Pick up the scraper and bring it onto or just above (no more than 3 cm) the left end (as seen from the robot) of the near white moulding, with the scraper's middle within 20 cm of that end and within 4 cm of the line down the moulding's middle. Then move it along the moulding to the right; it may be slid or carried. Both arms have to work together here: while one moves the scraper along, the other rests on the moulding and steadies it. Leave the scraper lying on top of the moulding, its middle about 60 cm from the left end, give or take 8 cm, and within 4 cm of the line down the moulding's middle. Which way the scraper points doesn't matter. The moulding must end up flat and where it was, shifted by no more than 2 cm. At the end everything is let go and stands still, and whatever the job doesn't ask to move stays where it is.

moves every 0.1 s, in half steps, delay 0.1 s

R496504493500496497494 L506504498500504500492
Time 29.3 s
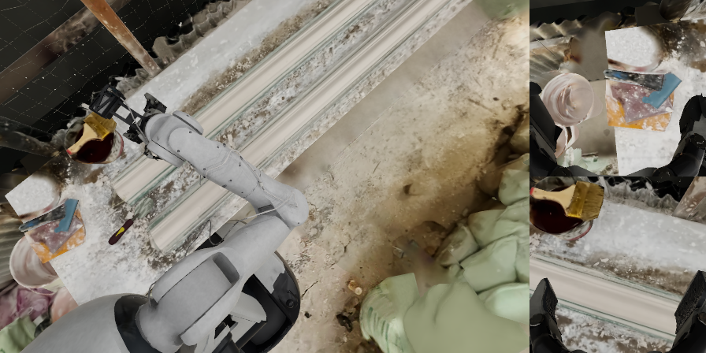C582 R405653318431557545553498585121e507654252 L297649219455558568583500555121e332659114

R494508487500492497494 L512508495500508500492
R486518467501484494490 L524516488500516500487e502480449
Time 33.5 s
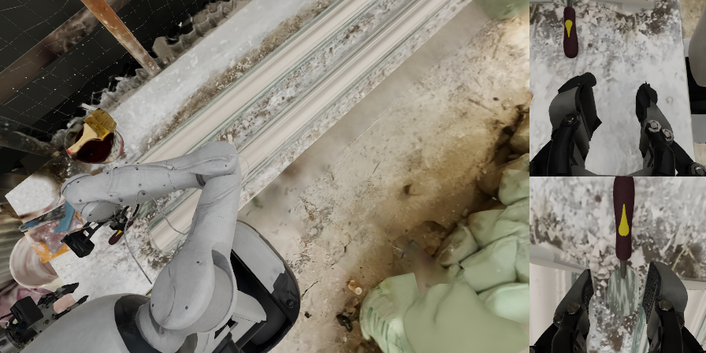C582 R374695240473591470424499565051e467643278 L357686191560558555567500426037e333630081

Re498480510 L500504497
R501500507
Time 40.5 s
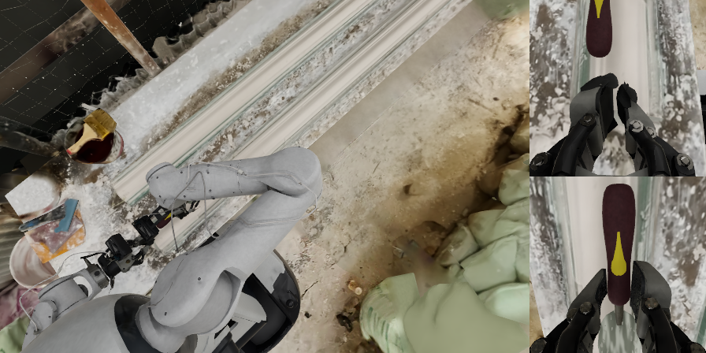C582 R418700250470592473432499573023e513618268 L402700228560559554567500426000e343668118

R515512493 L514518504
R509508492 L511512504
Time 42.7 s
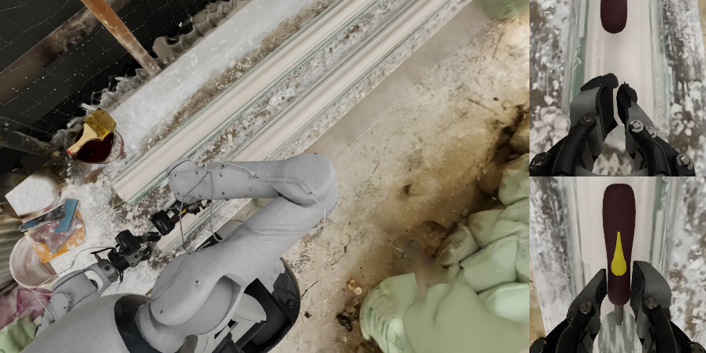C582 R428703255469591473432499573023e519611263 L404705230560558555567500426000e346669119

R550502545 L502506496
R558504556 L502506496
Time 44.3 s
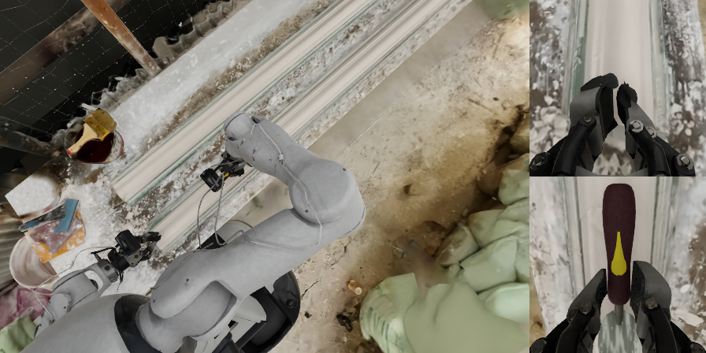C582 R463704286470591473432499573023e522596256 L404705230560558555567500426000e346669119

R545500543 L502506496
R557502557 L502506496
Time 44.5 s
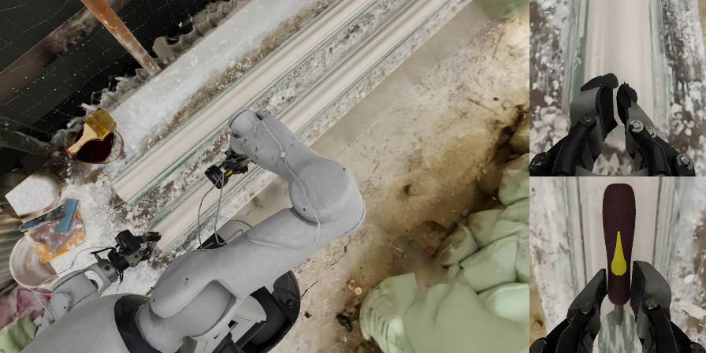C582 R467704288470591472432500573023e522596256 L404705230560558555567500426000e346669119

R535502536e487488513 L502506496
R534502535e484486515 L502506496
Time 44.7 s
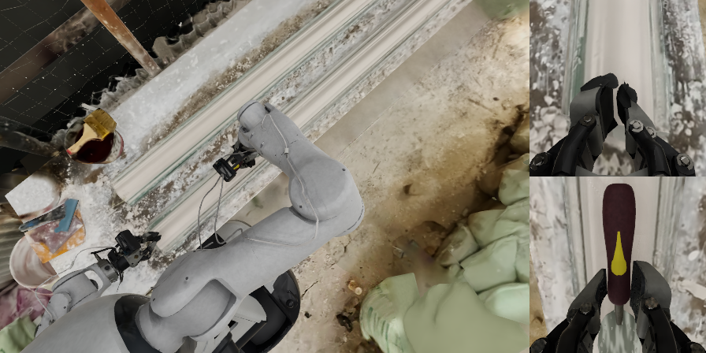C582 R471704293470591473432499573023e521596257 L404705230560558555567500426000e346669119

R549502540 L502506496
R562502553 L502506496
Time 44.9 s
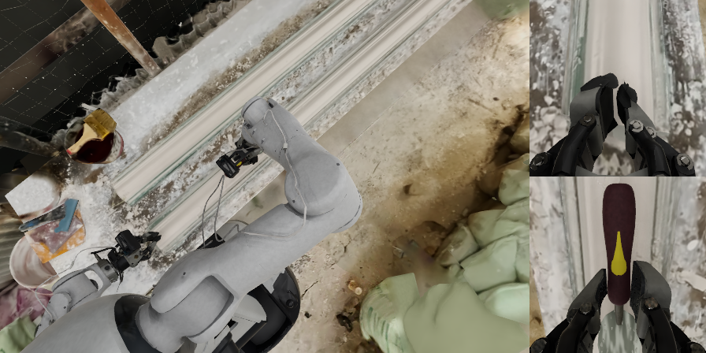C582 R475704296469591472432499573023e520595259 L404705230560558555567500426000e346669119

R535502536 L502506496
R535502536 L502506496
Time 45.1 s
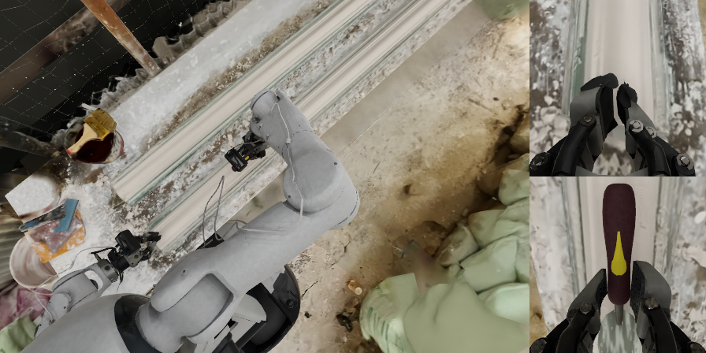C582 R480704301470591473432500573023e519596260 L404705230560558555567500426000e346669119

R543500543e488510517 L502506496
R556500552e487514519 L502506496
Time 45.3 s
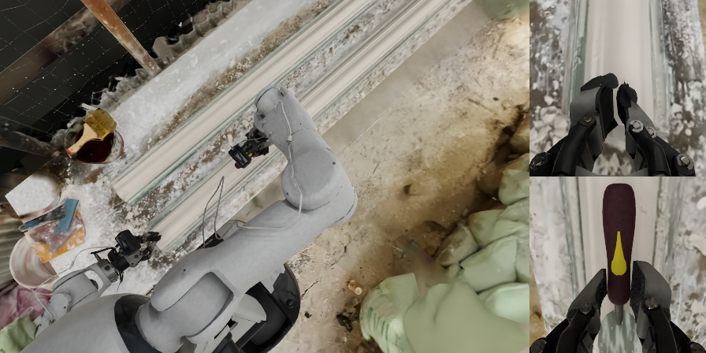C582 R483704304469591472432499573023e519598261 L404705230560558555567500426000e346669119

R539504532 L502506496
R530506527 L502506496
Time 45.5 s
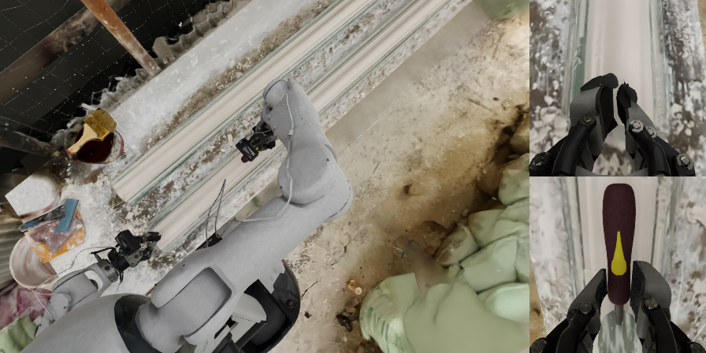C582 R489704309470591473432499573023e517599263 L404705230560558555567500426000e346669119

R528504528 L502506496
R531502531 L502506496
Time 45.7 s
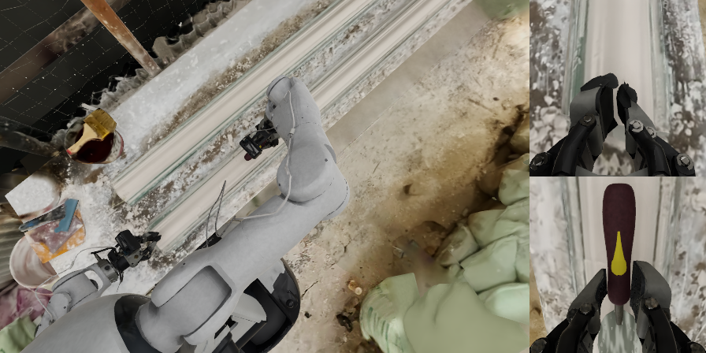C582 R491704311470591472432500573023e517601264 L404705230560558555567500426000e346669119

R524502527 L502506496
R518502522 L502506496
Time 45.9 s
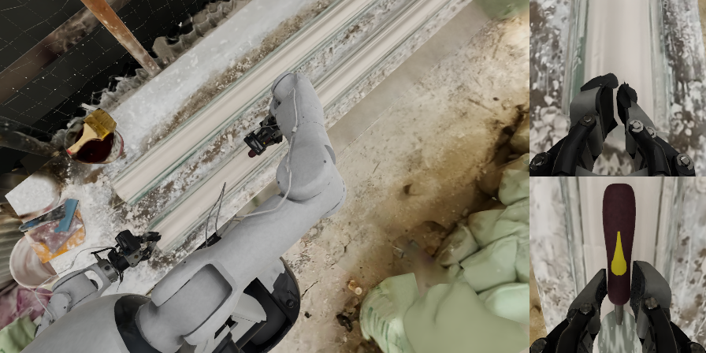C582 R495704314470591472432500573023e517604264 L404705230560558555567500426000e346669119

R514504517 L502506496
R511504514 L502506496
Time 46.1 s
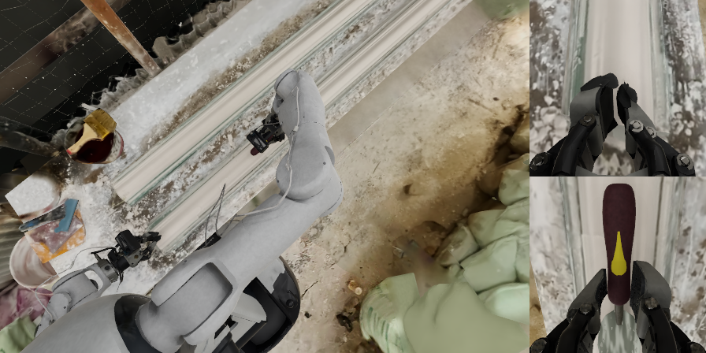C582 R496705315470591473432500573023e517606265 L404705230560558555567500426000e346669119

R510504512 L502506496
R509504511 L502506496
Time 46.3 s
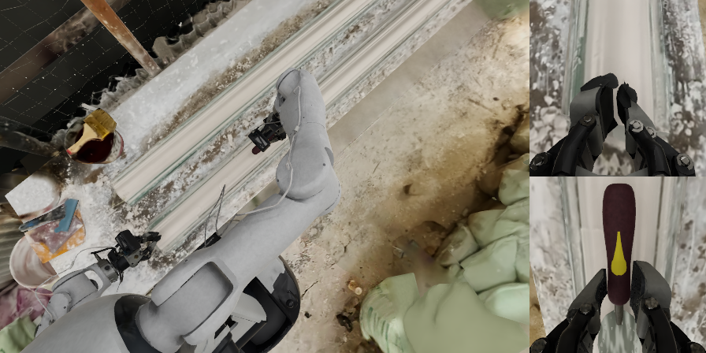C582 R497705316470591473432500573023e516608265 L404705230560558555567500426000e346669119

R509504511e495508504 L502506496
R505502509 L502506496
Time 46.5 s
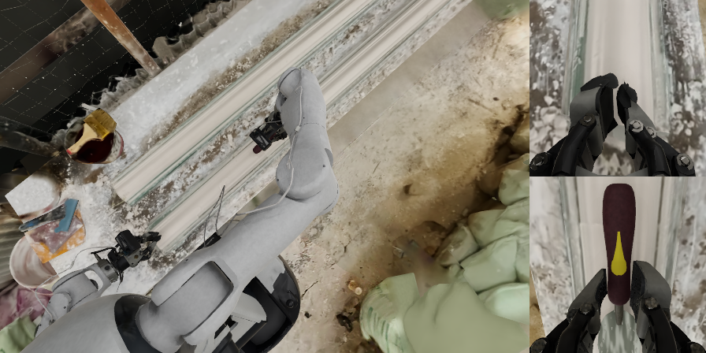C582 R498705317470591473432499573023e516610265 L404705230560558555567500426000e346669119

R508506504 L502506496
R505506503 L502506496
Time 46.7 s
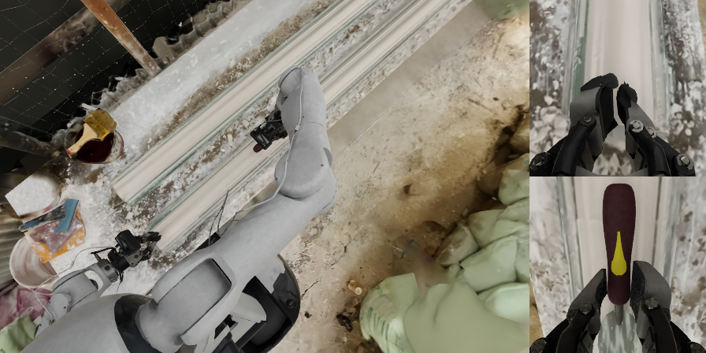C582 R499706318470591473432499573023e516610266 L404705230560558555567500426000e346669119

R503504503 L502506496
L502506496
